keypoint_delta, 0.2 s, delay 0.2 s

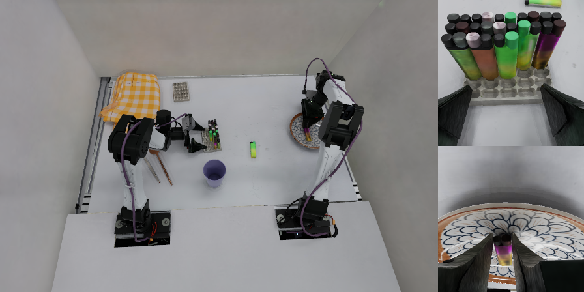R 423 893 590, -9 100 2, 100 9 1, 22. L -55 890 513, 98 17 14, 14 0 -99, 90. Camera 917, 1 88 47, 100 -2 0

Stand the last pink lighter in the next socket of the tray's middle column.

R500443500514501500485498500 L500506496500505508497509499
